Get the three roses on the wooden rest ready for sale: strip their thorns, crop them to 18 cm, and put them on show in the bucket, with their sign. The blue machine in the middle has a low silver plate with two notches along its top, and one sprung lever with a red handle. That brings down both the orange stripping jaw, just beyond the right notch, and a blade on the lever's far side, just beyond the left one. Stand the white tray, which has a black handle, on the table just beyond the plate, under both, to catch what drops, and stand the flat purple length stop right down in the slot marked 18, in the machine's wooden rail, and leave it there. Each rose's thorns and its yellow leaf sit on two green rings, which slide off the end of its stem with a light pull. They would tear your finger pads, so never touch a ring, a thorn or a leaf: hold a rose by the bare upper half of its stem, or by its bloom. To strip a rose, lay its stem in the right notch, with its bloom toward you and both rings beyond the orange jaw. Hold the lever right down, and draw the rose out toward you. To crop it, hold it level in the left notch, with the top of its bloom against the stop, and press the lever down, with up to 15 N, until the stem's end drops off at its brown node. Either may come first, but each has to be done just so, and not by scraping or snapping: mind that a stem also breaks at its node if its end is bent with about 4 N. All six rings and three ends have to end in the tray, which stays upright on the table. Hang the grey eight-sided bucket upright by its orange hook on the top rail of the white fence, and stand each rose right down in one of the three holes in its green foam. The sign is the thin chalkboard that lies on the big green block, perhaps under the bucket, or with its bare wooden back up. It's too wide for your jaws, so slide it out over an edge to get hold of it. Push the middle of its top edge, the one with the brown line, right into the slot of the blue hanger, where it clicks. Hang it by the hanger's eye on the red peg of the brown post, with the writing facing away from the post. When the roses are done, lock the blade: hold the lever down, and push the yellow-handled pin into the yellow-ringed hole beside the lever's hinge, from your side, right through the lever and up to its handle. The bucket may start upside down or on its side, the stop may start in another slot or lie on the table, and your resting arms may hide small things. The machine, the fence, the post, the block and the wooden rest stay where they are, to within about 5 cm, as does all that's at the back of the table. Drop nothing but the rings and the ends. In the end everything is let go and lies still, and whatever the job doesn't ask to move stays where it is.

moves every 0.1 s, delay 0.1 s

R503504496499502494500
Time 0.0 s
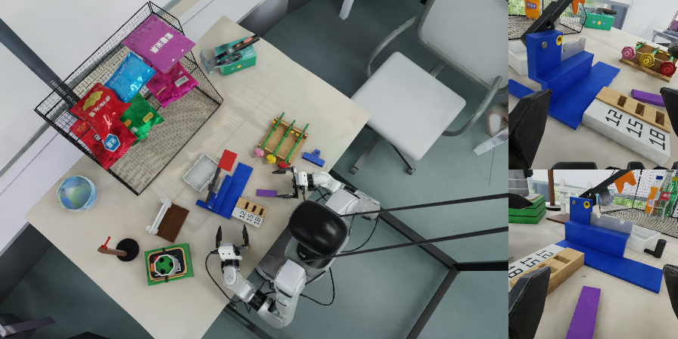C574 R517813326400503491491490599082e599801303 L483807288501509600598479501082e519805216

R505508492499504487500
R507512489499505483500
R506513489499505482500
R505516490498506482464
R503518490497505482464
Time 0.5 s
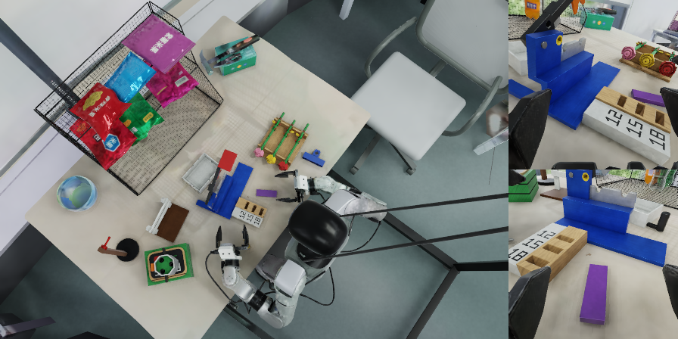C574 R520818323403525499497494600070e603797301 L483807288500509600598479501082e519805216

R502513493498503488477
R503512496498503488495
R504511499497504485500
R504512499497504486500
R503511499498503489500
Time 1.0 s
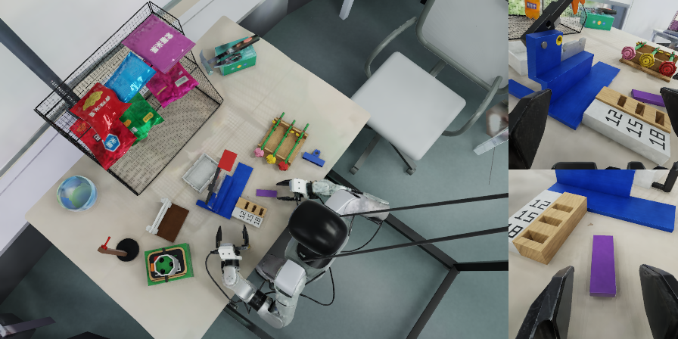C574 R521824322411545504503498600048e604796301 L483807288500509600598479501082e519805216

R502509499498502493500
R502509498498501494500
R502509498498501495500
R502508498498501495500
R501505499499501496500
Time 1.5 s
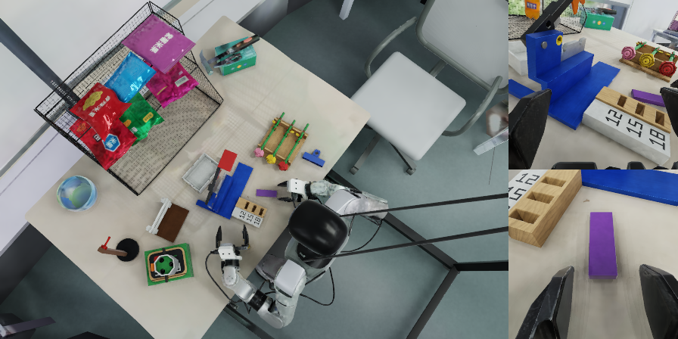C574 R522828322416553505506499600048e604797302 L483807288500509600598479501082e519805216

R500502499
R499500498e501498505
R499499498e501497505
R499498497
R498498498
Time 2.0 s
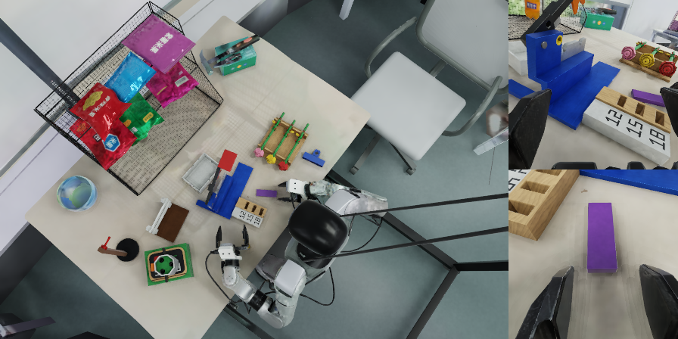C574 R523829322417556506507499600048e604797304 L483807288500509600598479501082e519805216

R499498499
hold
hold
hold
hold
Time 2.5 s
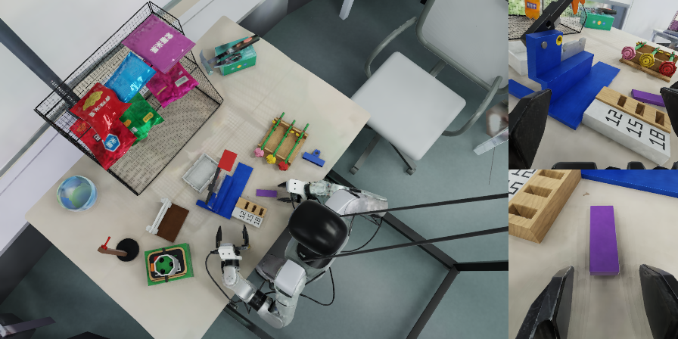C574 R522829322417555505506500600048e603797304 L483807288500509600598479501082e519805216

hold
R490507500
R480514500
R481517500
R489518500500501497500
R495512500
R496508501
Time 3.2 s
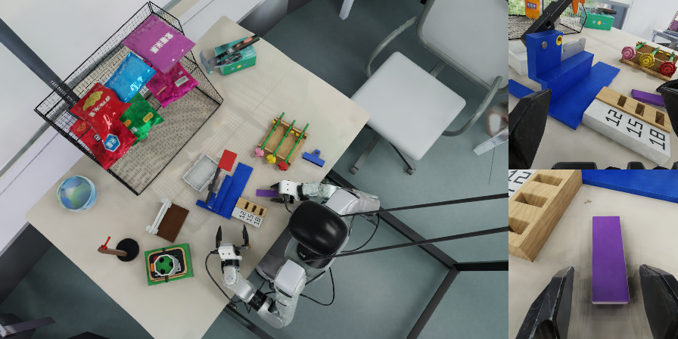C574 R515833322416554505506500600048e598801306 L483807288500509600598479501082e519805216

R499505501500500499460
R500504501500500499460
R500502501501500499467
R500502501501500499475
R500502500501500499475
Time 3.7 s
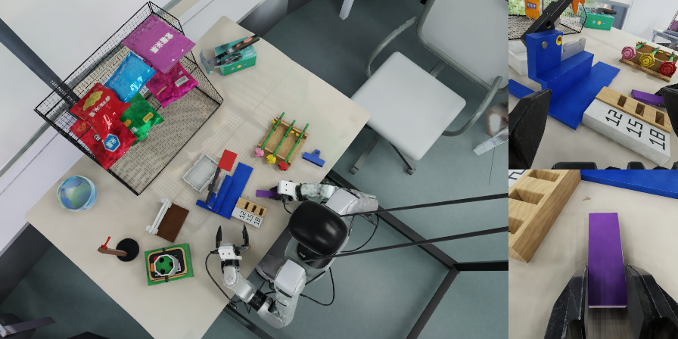C574 R515833322416554505506500600026e597802306 L483807288500509600598479501082e519805216

R500502500500500499475
R499486499501500502490
R498471497502500505490
R497467498503500506490
R494472495504499512490 L506497505500503493500
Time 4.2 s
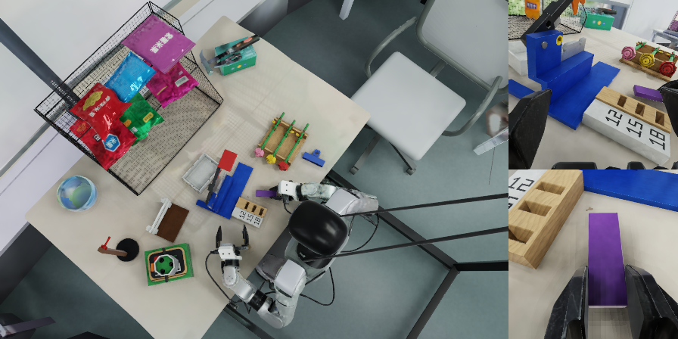C574 R514827321414551506506498600026e598802305 L483807288500509600598479501082e519805216

R492478491506498516490 L511495509501506486500
R488477488508498521490 L516492512501509480460
R487477487509498522490 L517492513501510479460
R487476487509497523490 L518492513501510478464
R489477486509497523490 L518492513501510478483
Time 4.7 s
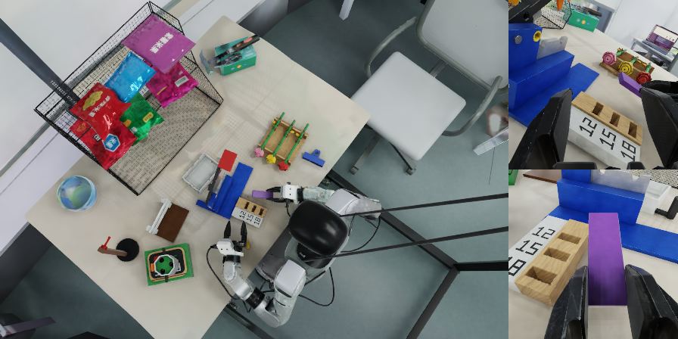C574 R510818317404526508505489599026e599801302 L487804292512505599589455491039e516805217

R493484490506498515490 L513495508500507486493
R494486490505498514490 L512495507500506487500
R494486491505498513490 L511496507500506488500
R494486490505498514490 L511494508501506487500
R496489492503498510490 L508496505500504491500
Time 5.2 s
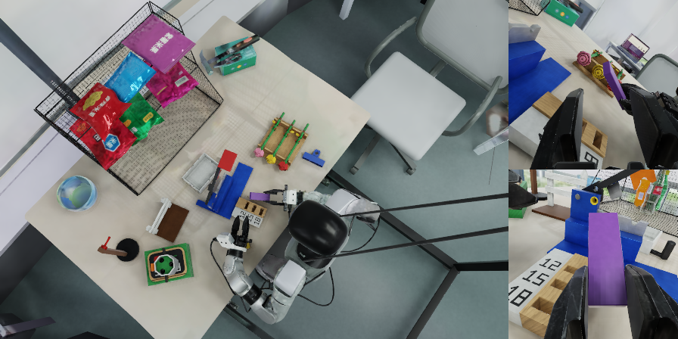C574 R507812314400505508507481598026e598803300 L492802296522501597577438483033e513805219

R497491494502499508490 L506498504500503492500
R497491494502499508490 L506497504500503493500
R496490494503499509490 L506496505501504492500
R496490493503499509490 L507497505501504492500
R496491493503499509490 L507497505501504492500
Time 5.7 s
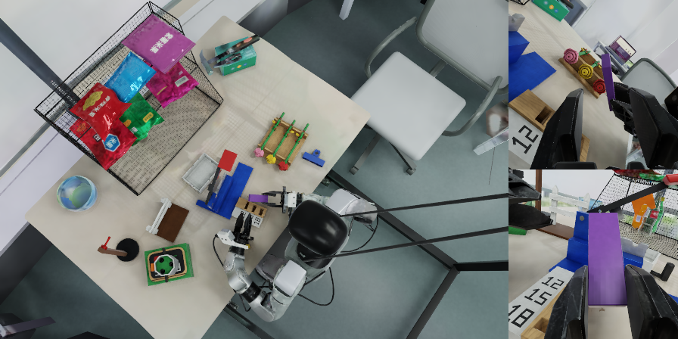C574 R506809313400494507508477597026e596804299 L494801297526498596569430480033e512806221

R497492493502499507490 L506497504500503493500
R498494495501499505490 L503498503500502495500
R499496497 L502498501500501497500
R500497498 L501499501
R500497498
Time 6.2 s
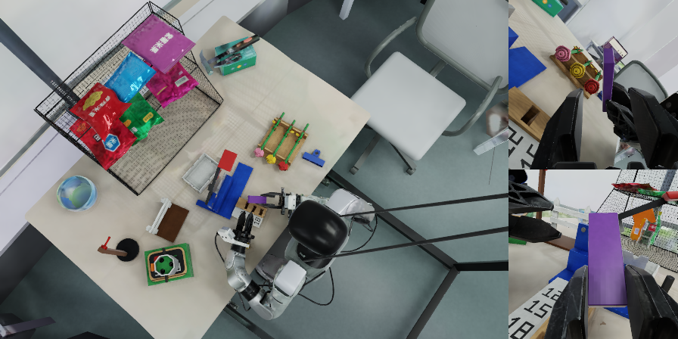C574 R505808311401489506508475597026e594805299 L495801298528497596564426479033e511806222

R500497498
R500497498
R500498498
hold
hold
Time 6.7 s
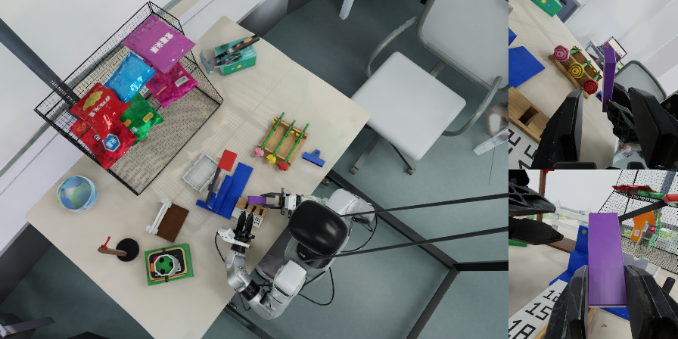C574 R505807311401487505508476597026e594805299 L495800298528496596564426478033e511807222

hold
hold
L503498510501501500500
L506497518
L506498517
L506500514499501500500
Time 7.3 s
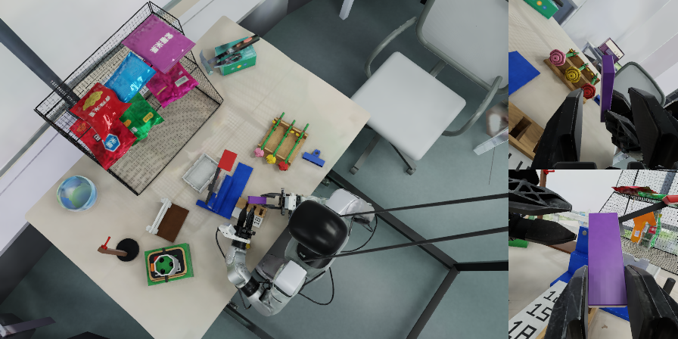C574 R505807311401487505508476597026e594805299 L496799303529495596563426476033e510808225

L505500512
L505499512500502500500
L504501510
L503501509
L503501506
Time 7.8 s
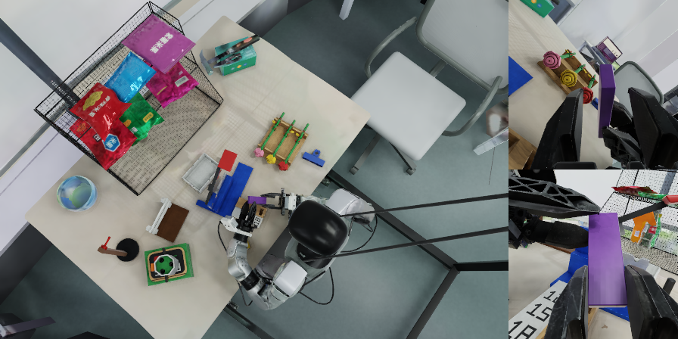C574 R505807311401487505508476597026e594805299 L498798308531494595563426475033e510809229

L502501506
L503500507
L502500506
L502501504
L501501503
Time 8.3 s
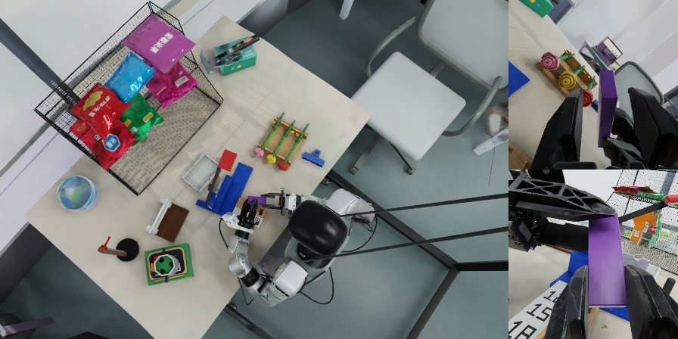C574 R505807311401487505508476597026e594805299 L499798310531495595563426475033e509810231

L501501503500501501468
L500501502500501501468
L501501501500500501482
L501500500500500501492
L501499500500500501492
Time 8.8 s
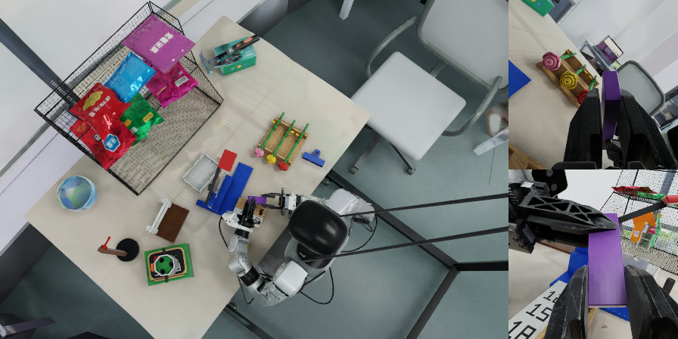C574 R505807311401487506509476597026e594805299 L499799311531495595563426476010e509810232

L501499500500500501492
hold
hold
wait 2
R500500500500500499521
R500500500500500499521
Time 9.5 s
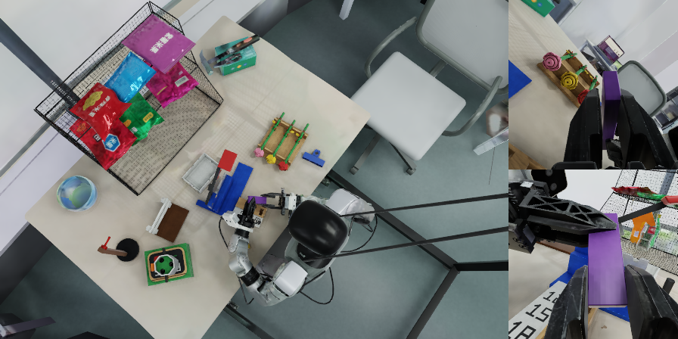C574 R505807311401487506509476597028e594805299 L499798311531496595564427476010e509810231

R500500501500500500518
hold
hold
hold
hold
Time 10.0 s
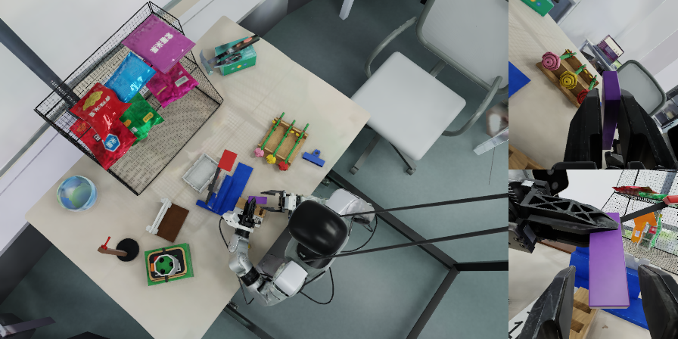C574 R505807311401487505508476597046e595804299 L499798311531495595564427476010e509810231

R514503504499501498500
R528506508498501496500
R525504508498501497500
R500499517497503496500
R480499524496504493500
R471504530494505488500
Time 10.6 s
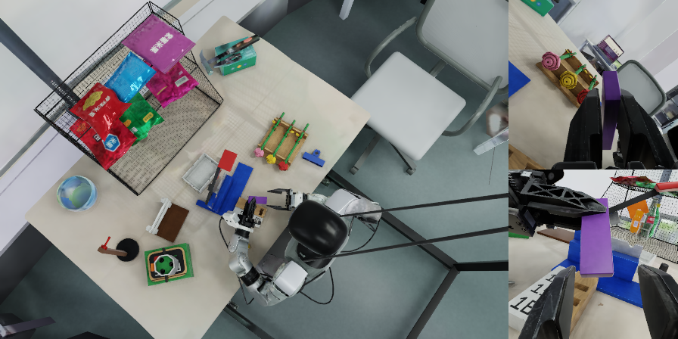C574 R509809314400495506507479598046e597802301 L499798311530495595564427476010e509810232

R480504525495506491500
R480504530496508490487 L505502499500503499492
R475502534497508488487 L507502498500504498492
R469501540497509486491 L508502498499504498492
R480501528498507490500 L507503499498504499492
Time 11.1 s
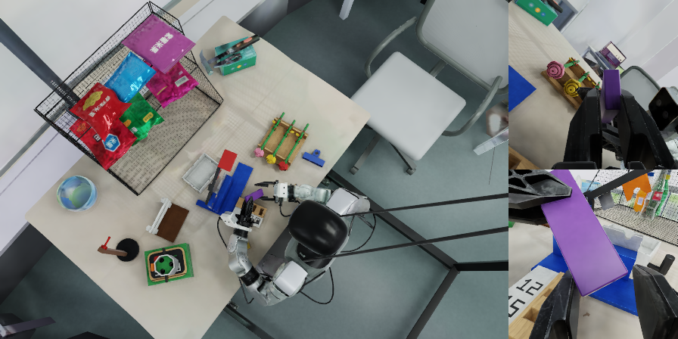C574 R497811323401513509506483598037e588807308 L497797311529493595564428475010e509810232

R483501527497506492500 L505504499498502499492
R480501534496506493500 L507505499498503499492
R475502538494505492500 L503505499
R484504527495504493500 L505503499498503500492
R487511529495505492500 L510499499500505498492
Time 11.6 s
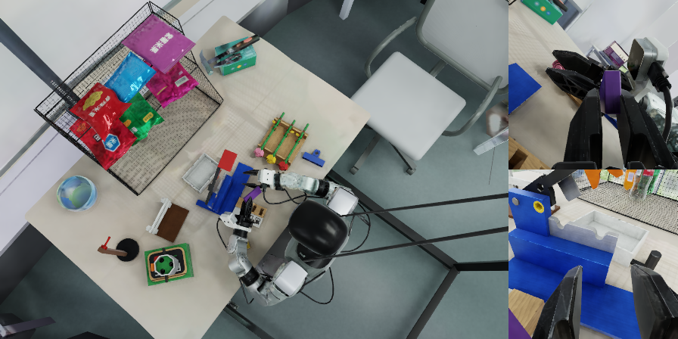C574 R488812334404525512509489599035e576809316 L495800311525498597566427481010e509810231

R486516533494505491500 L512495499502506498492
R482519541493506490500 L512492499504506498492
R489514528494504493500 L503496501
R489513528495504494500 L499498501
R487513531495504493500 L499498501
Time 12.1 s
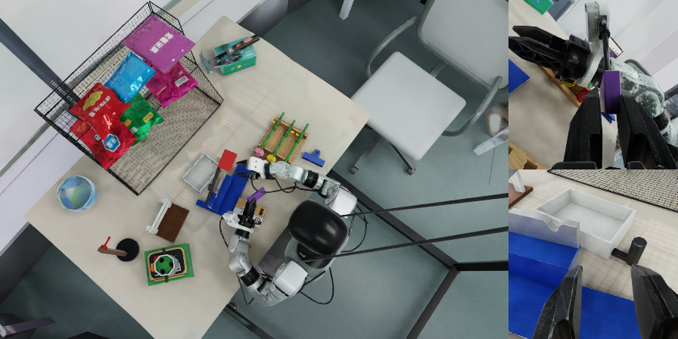C574 R482820345408538514513495599035e566807322 L499799311532495595563426475010e509810231

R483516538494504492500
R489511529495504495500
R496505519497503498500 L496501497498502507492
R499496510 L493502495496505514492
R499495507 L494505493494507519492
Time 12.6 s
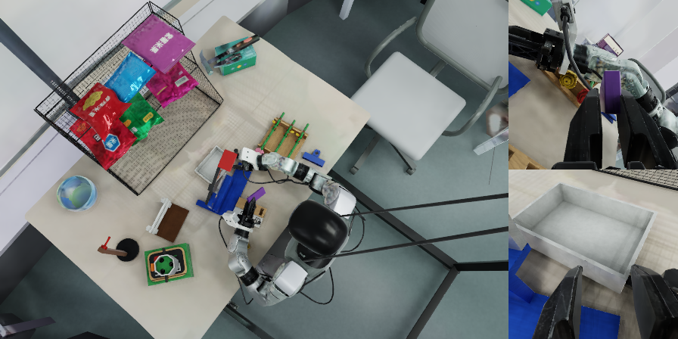C574 R478825353412545514515500599035e560805326 L498798310534498594568431474010e507808231

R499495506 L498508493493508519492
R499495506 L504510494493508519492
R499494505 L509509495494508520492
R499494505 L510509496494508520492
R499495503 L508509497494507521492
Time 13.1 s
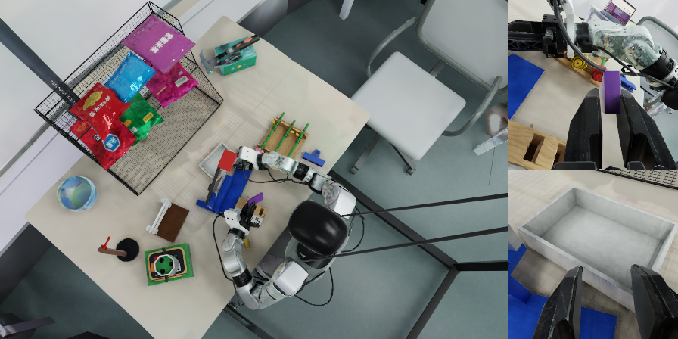C574 R478826354412546514516500599035e559804326 L501801308543518588581451470010e500804229

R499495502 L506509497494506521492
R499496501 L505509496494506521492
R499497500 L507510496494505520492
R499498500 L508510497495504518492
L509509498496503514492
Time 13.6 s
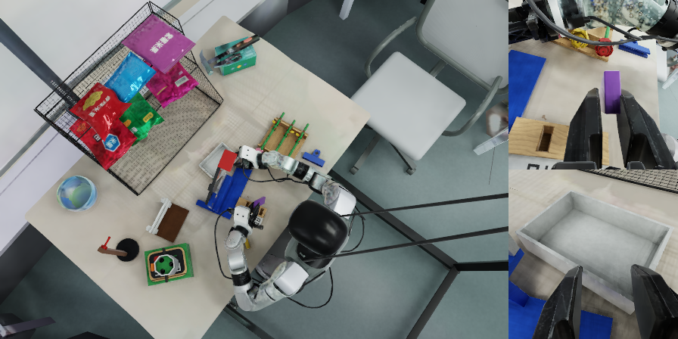C574 R478825354412545515516500599035e559804326 L506804307544536582589474463010e496801229

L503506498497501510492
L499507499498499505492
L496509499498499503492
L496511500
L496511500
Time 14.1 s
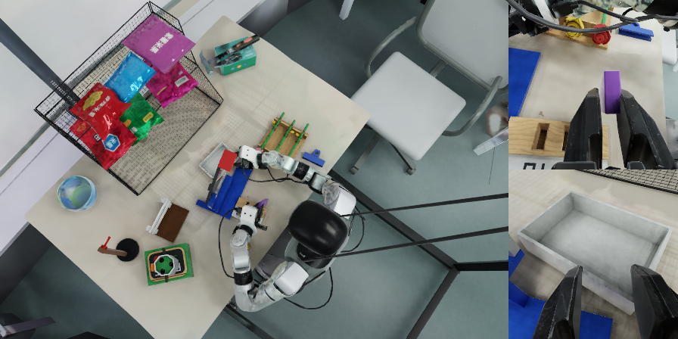C574 R478824354412545515516500599035e559804326 L509806307544541580590480461010e496800228

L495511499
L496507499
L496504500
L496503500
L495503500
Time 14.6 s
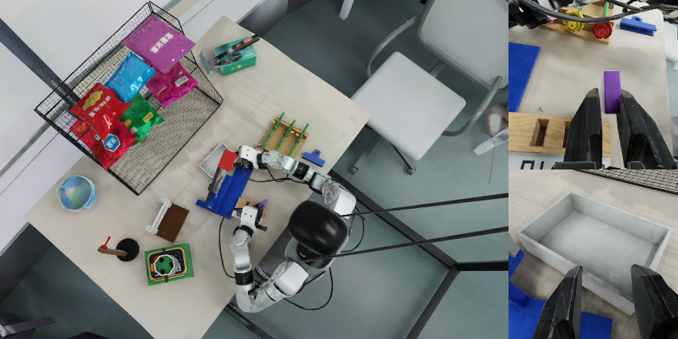C574 R478824354412545515516500599035e559804326 L509808307544542580590480461010e496800228

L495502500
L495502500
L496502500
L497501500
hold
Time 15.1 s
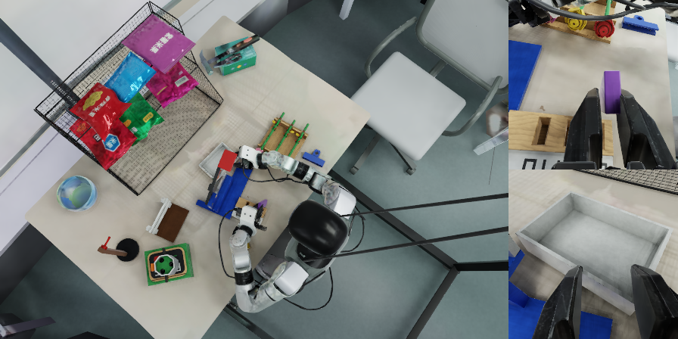C574 R478824354412545515516500599035e559804326 L508809307543542580591480462010e496800228

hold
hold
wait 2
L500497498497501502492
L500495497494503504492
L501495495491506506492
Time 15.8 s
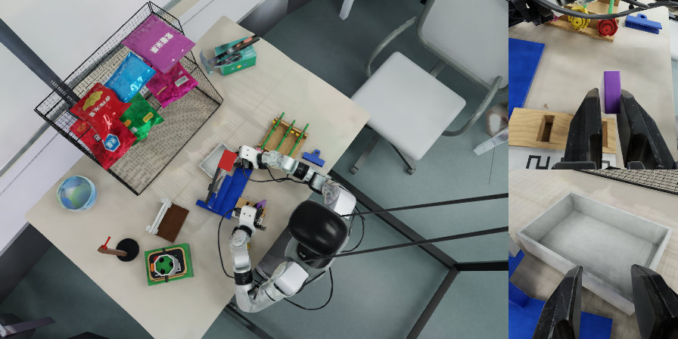C574 R478824354412545515516500599035e559804326 L507808307542545579591482462010e495799229

L500499494488507506492
L500504492487507506492
L502507491486507505492
L501510492490504503492
L500510494494502501492
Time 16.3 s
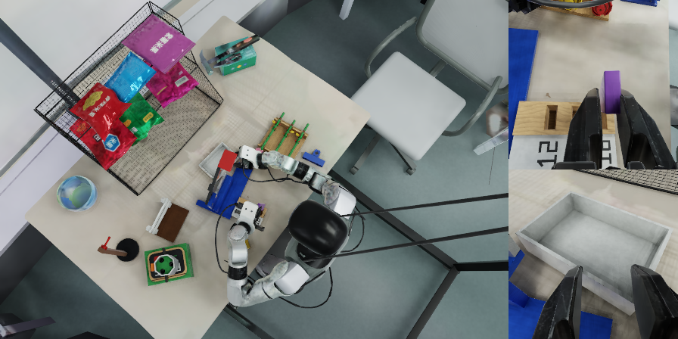C574 R478824354412545515516500599035e559804326 L507808304544561566588484456010e489794233

L499508496
L497504499
L498502500
L498501500
L498501500
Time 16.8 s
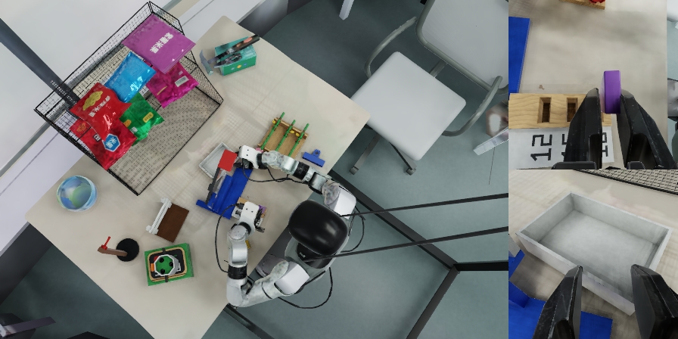C574 R478824354412545515516500599035e559804326 L508810303545562565588482456010e488794233

L498501500
L498501500
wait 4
L500500500499500501492
L499500499497500502492
L499503499497500502492
L501507499
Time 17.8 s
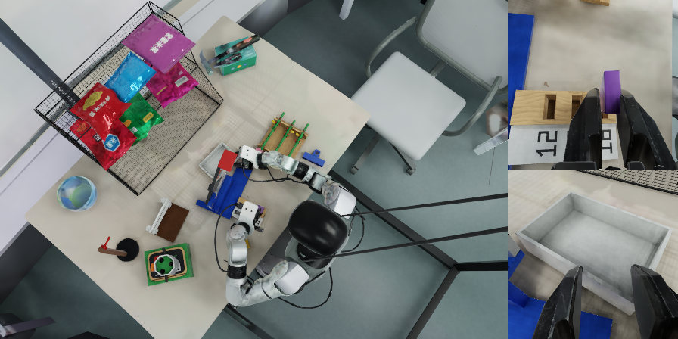C574 R478824354412545515516500599035e559804326 L506811304543564564589484457010e488793233

L502507500
L498504499
L495502497
L495502497
L500502499499500504492
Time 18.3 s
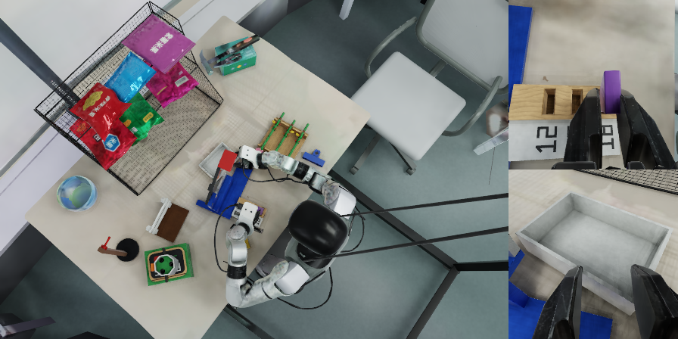C574 R478824354412545515516500599035e559804326 L506812303543565563589483457010e488793233

L504503502497499509492
L506503502496499512492
L506504502495499512492
L506505501495499512492
L507507501494499512492
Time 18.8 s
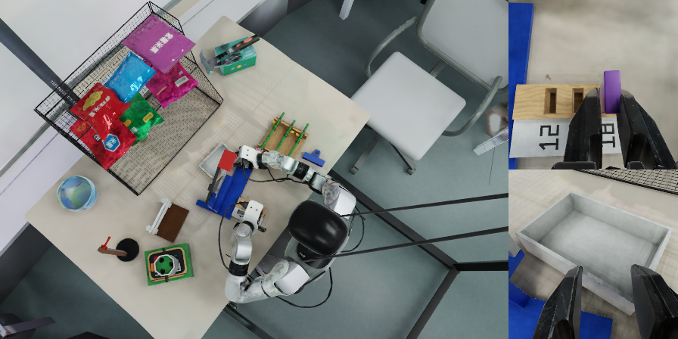C574 R478824354412545515516500599035e559804326 L508813304533573560590495457010e487793237

L505507499495499508492
L500500500500500500492
L500500500500500500492
hold
hold
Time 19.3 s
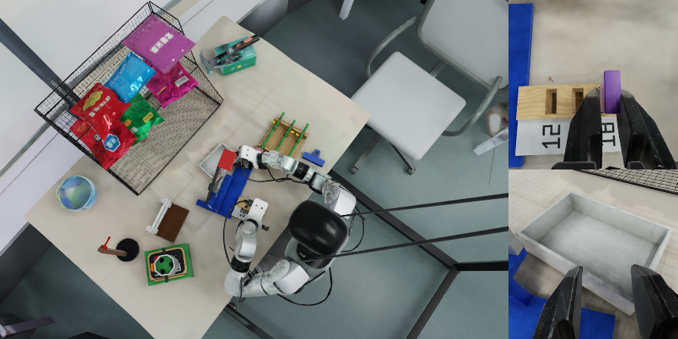C574 R478824354412545515516500599035e559804326 L509813304528576559590499457010e487794241

hold
hold
hold
hold
L499500498505500498492
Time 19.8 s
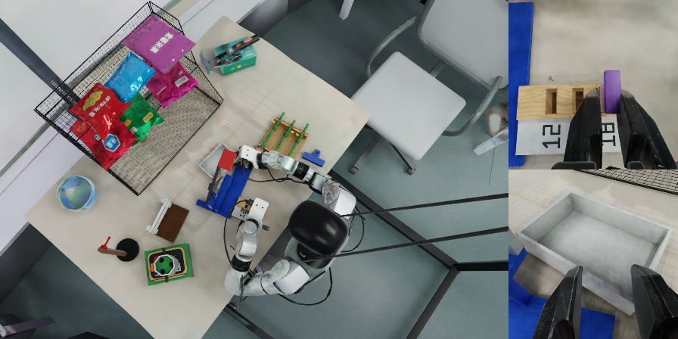C574 R478824354412545515516500599035e559804326 L509813304528576559590500457010e487794240

L498500495509500496492
L498499497509500497492
L499498498505501499492
L499499498
L499501499500500501492
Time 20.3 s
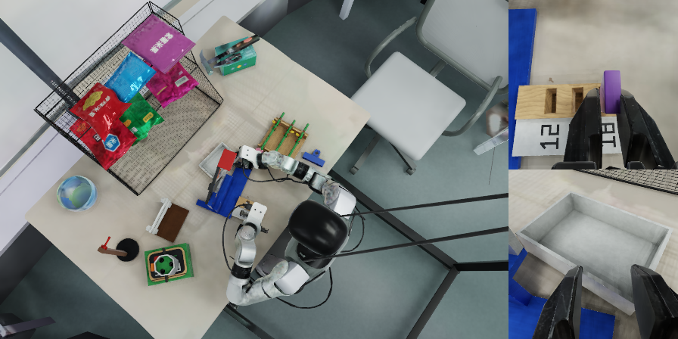C574 R478824354412545515516500599035e559804326 L509813303530570565590500457010e488794234

L499504500498500501492
L500507501495500502492e495495506
L500508502494500502492e494495510
L500510501494499501492
L500500500500500500492
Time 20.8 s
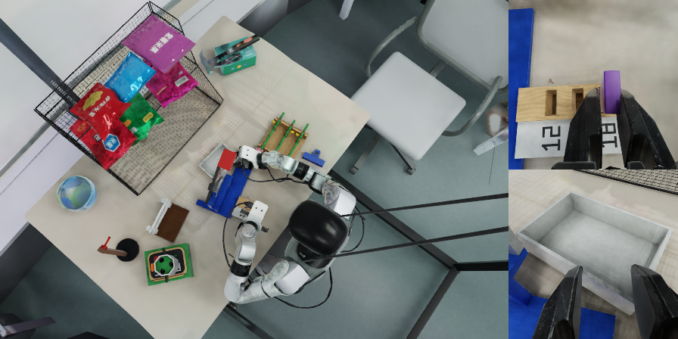C574 R478824354412545515516500599035e559804326 L509814304529572562590502456010e487793236

L500500500
hold
hold
hold
L499501500498498500492
L499501501496497500492
